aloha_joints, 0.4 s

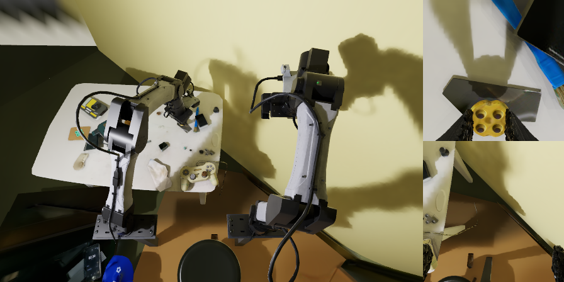R joints -12 77 99 -84 -7 -11, 278 -265 312, 47 3 -88, 1 -100 -3, 94. L joints -21 129 103 -56 3 20, 428 55 32, 10 -9 -99, -66 -75 1, 27. Camera -137 -45 862, 49 -3 -87, -1 -100 3
[-0.374, 2.253, 1.791, -0.981, 0.052, 0.343, 0.28, -0.216, 1.349, 1.724, -1.469, -0.125, -0.192, 1.00]

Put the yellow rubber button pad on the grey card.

[-0.374, 2.272, 1.785, -0.957, 0.052, 0.343, 0.25, -0.216, 1.349, 1.724, -1.469, -0.125, -0.192, 1.00]
